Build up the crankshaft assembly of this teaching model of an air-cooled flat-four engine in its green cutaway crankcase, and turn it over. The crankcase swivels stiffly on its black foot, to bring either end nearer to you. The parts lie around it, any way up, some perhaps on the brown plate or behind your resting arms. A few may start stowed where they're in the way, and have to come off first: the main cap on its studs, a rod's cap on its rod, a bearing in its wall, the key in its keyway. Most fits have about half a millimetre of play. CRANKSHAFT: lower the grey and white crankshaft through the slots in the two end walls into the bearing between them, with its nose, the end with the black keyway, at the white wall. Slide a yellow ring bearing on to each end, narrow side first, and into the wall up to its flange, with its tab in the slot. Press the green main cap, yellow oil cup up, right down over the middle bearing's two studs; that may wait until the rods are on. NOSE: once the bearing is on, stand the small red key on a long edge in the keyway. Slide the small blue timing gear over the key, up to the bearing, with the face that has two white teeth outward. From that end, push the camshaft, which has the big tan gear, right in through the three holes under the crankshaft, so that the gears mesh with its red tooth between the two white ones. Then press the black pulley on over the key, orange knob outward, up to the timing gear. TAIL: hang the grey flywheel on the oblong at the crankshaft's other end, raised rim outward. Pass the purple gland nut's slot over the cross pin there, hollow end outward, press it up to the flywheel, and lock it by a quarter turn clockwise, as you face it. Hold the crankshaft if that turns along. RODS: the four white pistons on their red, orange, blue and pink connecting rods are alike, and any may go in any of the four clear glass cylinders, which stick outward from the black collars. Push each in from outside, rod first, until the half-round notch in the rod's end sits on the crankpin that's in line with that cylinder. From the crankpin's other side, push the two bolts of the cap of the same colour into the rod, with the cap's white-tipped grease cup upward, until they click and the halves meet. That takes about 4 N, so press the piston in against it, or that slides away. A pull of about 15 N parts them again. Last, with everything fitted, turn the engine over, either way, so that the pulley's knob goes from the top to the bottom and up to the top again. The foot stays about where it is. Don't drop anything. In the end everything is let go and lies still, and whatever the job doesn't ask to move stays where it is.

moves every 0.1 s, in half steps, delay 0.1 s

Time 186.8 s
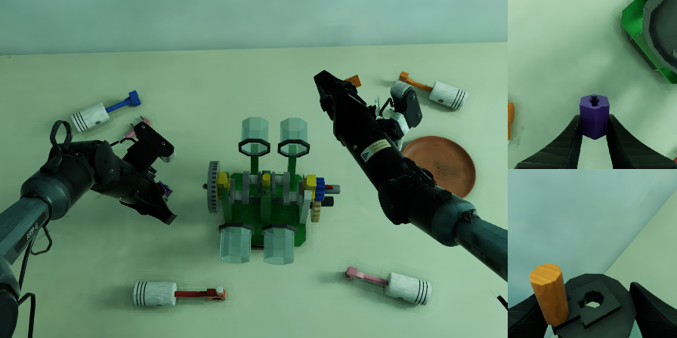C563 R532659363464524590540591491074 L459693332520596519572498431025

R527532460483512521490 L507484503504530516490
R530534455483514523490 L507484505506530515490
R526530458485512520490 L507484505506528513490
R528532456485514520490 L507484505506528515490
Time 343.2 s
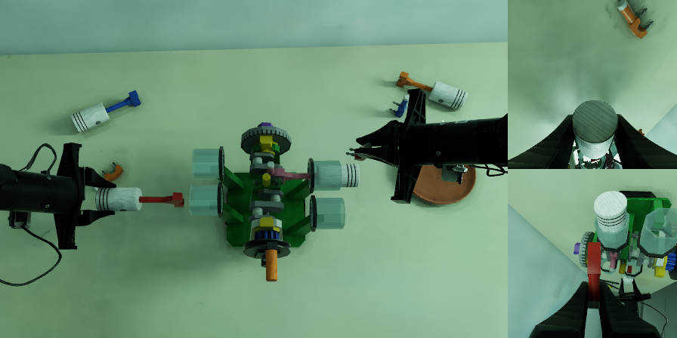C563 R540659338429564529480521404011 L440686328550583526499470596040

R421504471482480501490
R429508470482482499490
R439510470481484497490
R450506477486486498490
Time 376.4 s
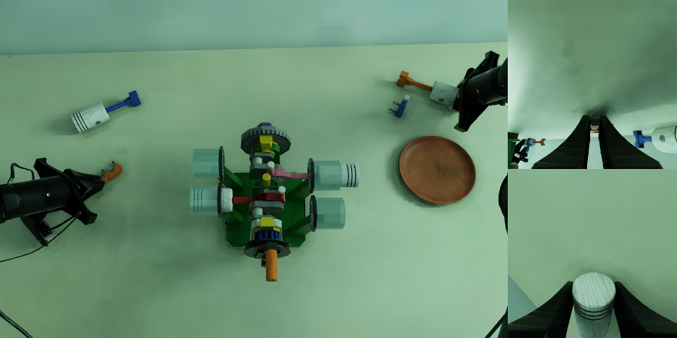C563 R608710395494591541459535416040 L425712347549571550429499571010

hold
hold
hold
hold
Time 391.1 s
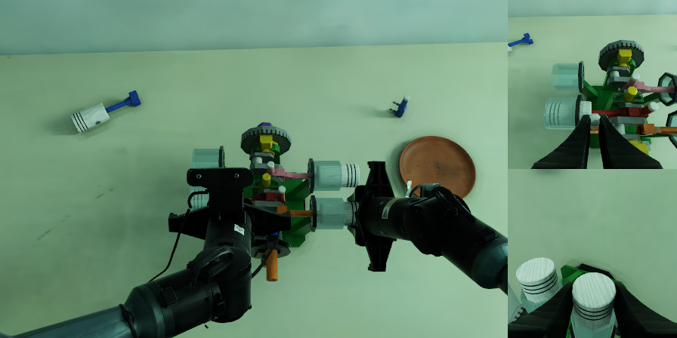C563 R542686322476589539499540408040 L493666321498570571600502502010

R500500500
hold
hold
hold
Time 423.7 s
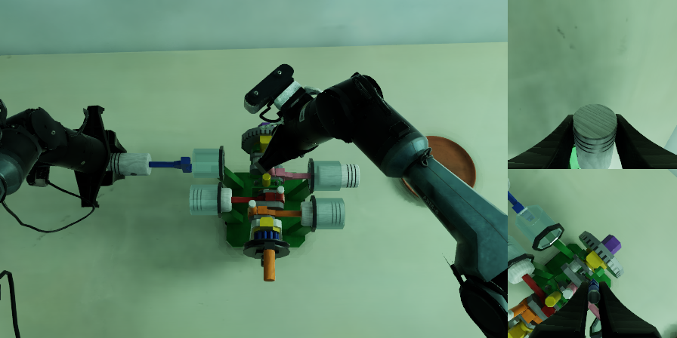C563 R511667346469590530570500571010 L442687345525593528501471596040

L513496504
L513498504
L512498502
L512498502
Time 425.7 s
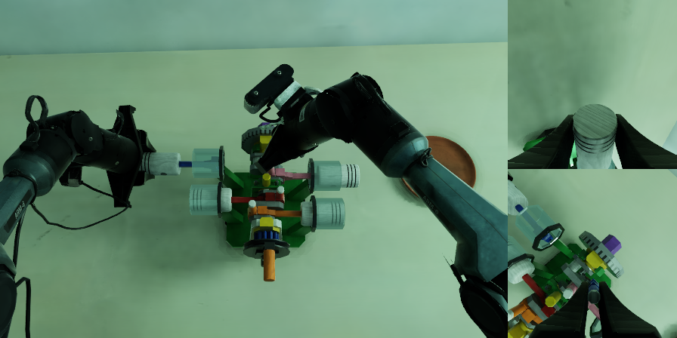C563 R511667346469590530570500571010 L455686344527592528501471596040

L513502506
L513502506
L515502506
L515502506
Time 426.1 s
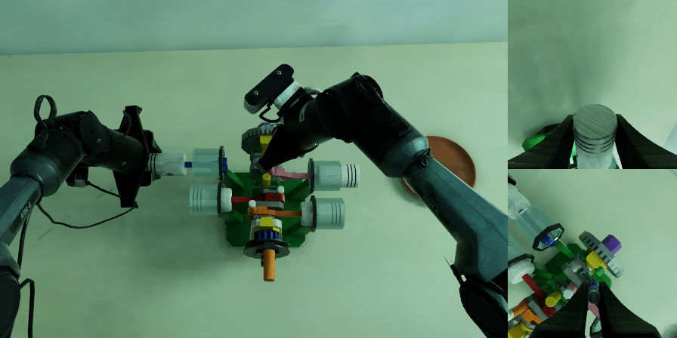C563 R511667346469590530570500571010 L458686344526592528501471596040

L515504508
L511504506
L503504508
L499504508
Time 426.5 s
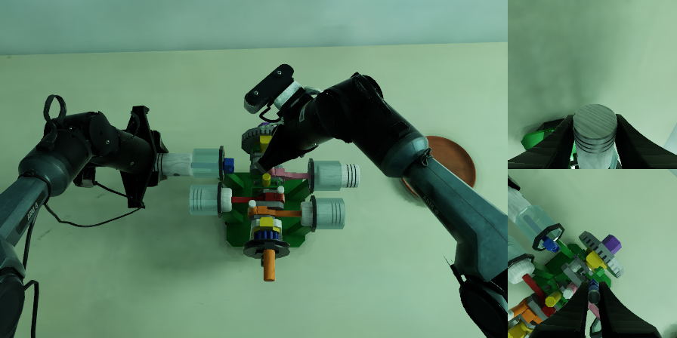C563 R511667346469590530570500571010 L461686344526592528501471596040

L497504508
L497504508
L497504508
L497504507
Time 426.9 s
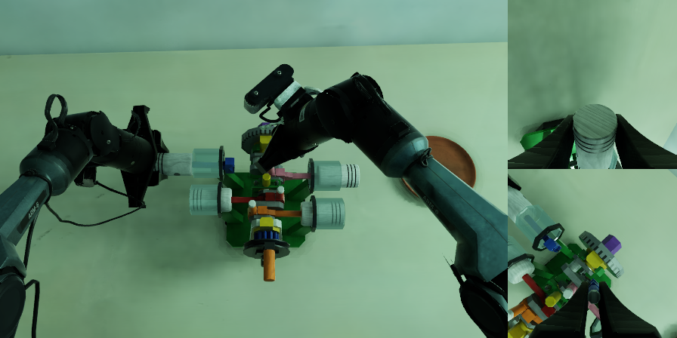C563 R511667346469590530570500571010 L461686344526593528501471596040

L499502504
hold
hold
hold
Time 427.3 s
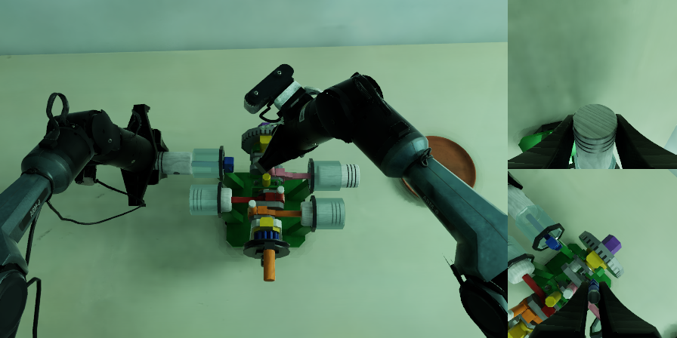C563 R511667346469590530570500571010 L461686345525593528501471596040

hold
L502500500
L504502499498498500490
L510500499
L514500498
L512500498
L512502498499500496490
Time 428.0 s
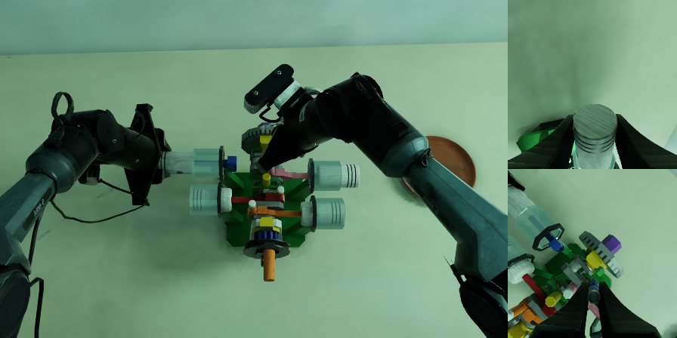C563 R511667346469590530570500571010 L462686345525593528500471596040

L514504498499500494490
L512504498
L516502500
L520502499
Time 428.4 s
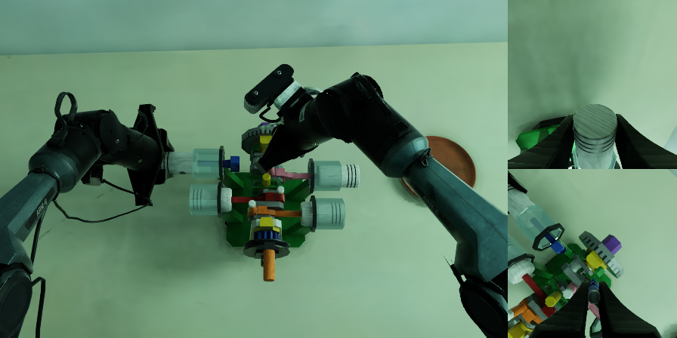C563 R511667346469590530570500571010 L463687345526593527500472596040

L516500500
L518500499
L518500497
L514500498
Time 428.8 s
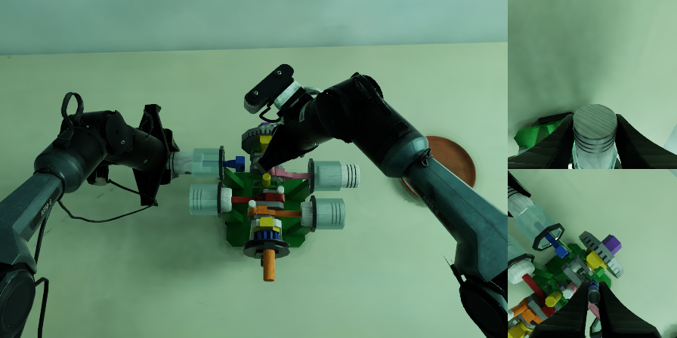C563 R511667346469590530570500571010 L466687345527592527500471596040

L510500499500498498490
L506500497500496500490
L506500499
L504500499500502500490
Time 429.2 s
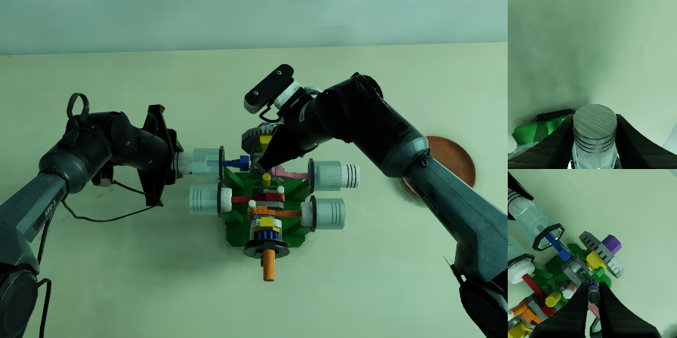C563 R511667346469590530570500571010 L467687345527592528499472596040

L504500499
L504500501500506500490
L504500501
L506500499
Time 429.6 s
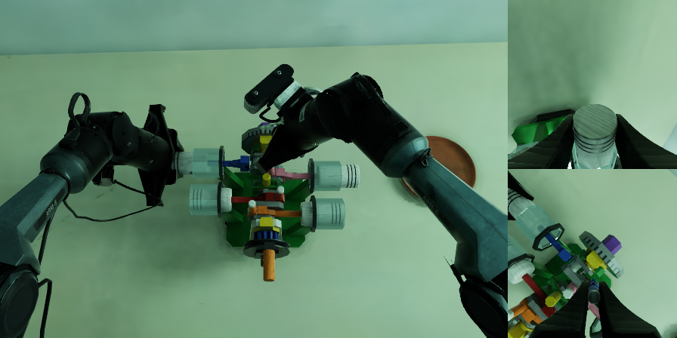C563 R511667346469590530570500571010 L467687345526592528500471596040

L510500499500498498490
L516500498
L518500497500498502490
L518498497
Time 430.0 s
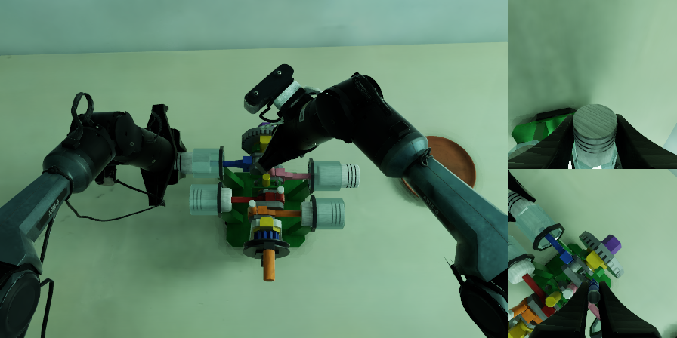C563 R511667346469590530570500571010 L469687345526592528500471596040

L520498499
L520500499
L512500500
L508500499
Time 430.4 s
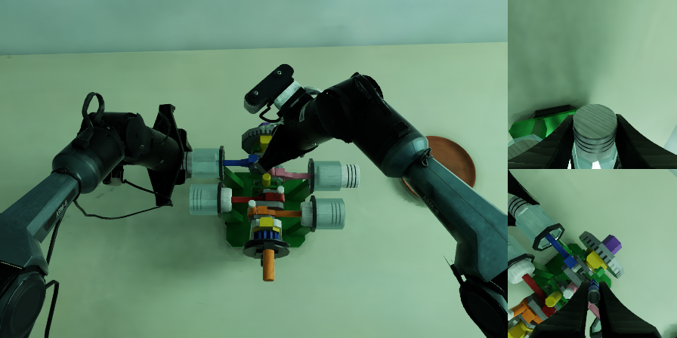C563 R511667346469590530570500571010 L471687345525593528500471596040

L508500499
L508500499
L508500499
L508500499
L508500499
L506500499
L506500499
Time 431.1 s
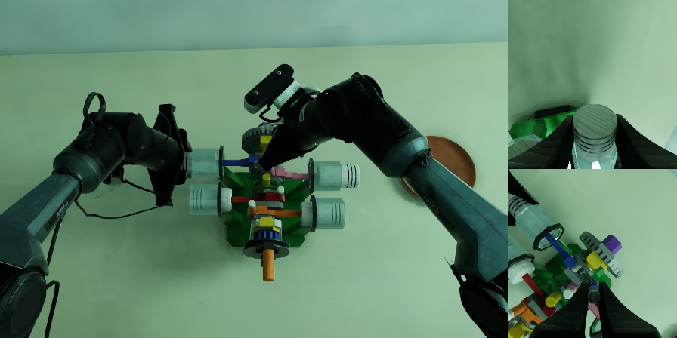C563 R511667346470591530570500571010 L471687345524593528501471596040

R500504500 L506500499
R500508498 L506500499
R500512500 L506500499
R498514500 L506500499
R498512502 L506500499
R498514502 L506500499
R498518502 L506500499
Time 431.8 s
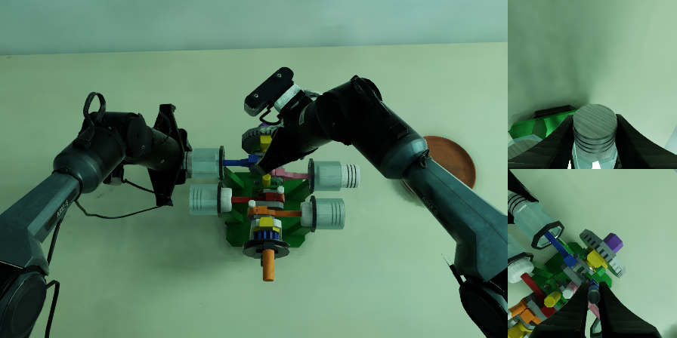C563 R511669345470591529570500571010 L471687345524593528501471596040

R498520502 L506500499
R498518502 L506500499
R496520503 L506500499
R496522503 L506500499
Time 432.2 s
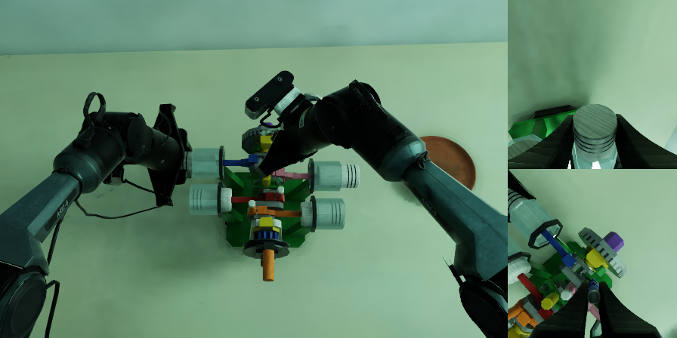C563 R512670345470591530570500571010 L471687345524593528501471596040

R498520502 L506500499
R498522500 L506500499
R498524502 L506500499
R498522502 L506500499
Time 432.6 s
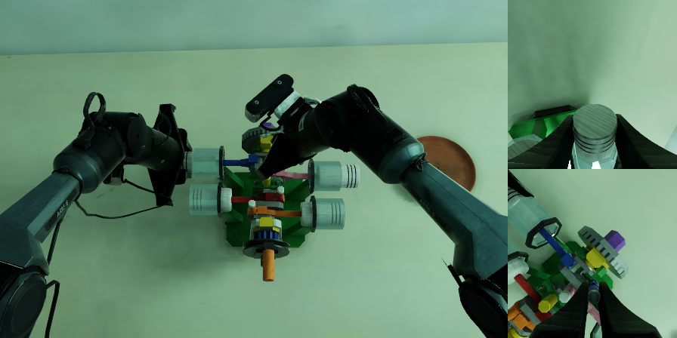C563 R512672345470590530570500571010 L471687345524593528501471596040

R496522503 L506500499
R496524503 L506500499
R498522502 L506500499
R498518500 L506500499
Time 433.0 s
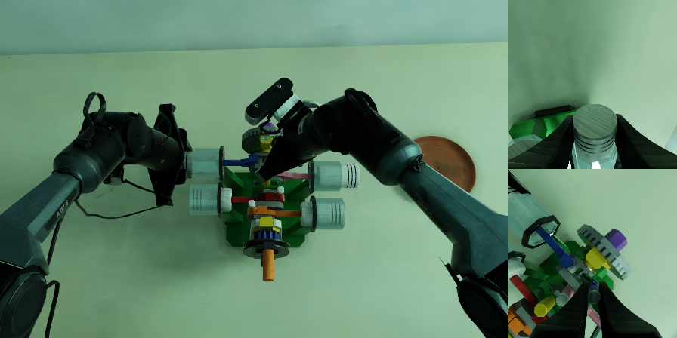C563 R511675345470590530570500571010 L471687345524593528501471596040

R498514500 L506500499
R498510498 L506500497
R497510496 L506500499
R497508496 L506500499
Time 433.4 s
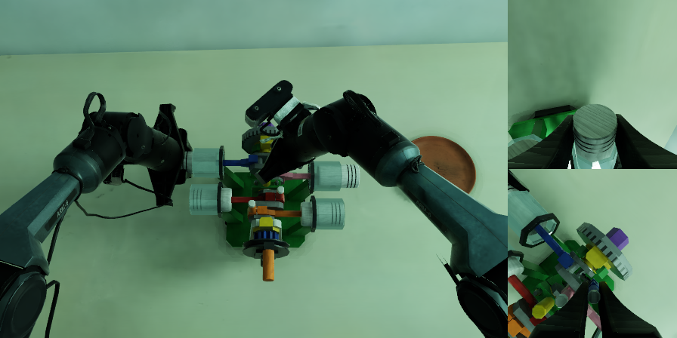C563 R511676345470591530570500571010 L471687345524593528501471596040

R496506499 L506500499
R494504499 L506500499
R492504499 L506500499
R490504499 L506500499
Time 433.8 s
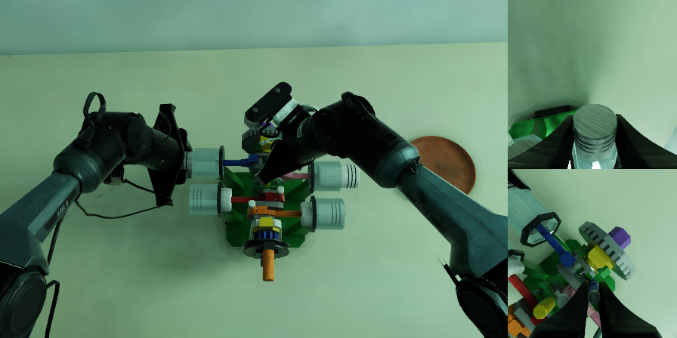C563 R511676345470591530570500571010 L471687345524593528501471596040

R490504501 L506500499
R486504502 L506500499
R484506502 L506500499
R488506502 L506500499
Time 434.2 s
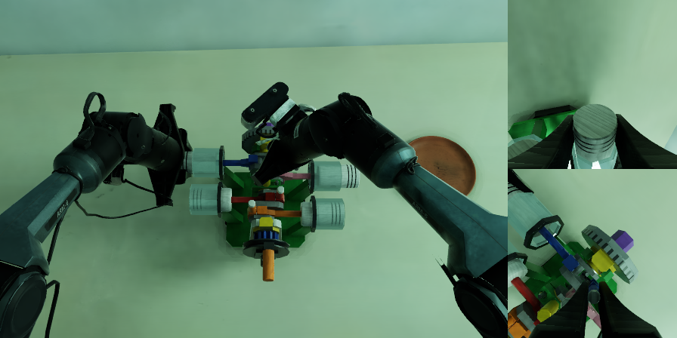C563 R510676345469590530570500572010 L471687345524593528501471596040

R492506501 L506500499
R496506501 L506500499
R498506500 L506500497
R498506500 L506500499
